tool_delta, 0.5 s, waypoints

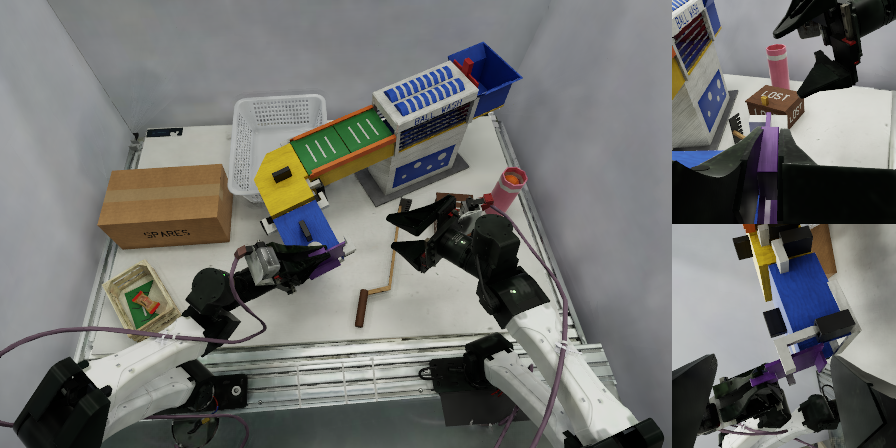R 115 680 385, -67 26 69, 19 96 -19, 83. L -35 668 333, 88 -27 38, 42 12 -90, 12. Camera 932, -1 86 51, 100 1 0

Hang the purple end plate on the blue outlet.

R500499500500500499501 L483499494499494497488
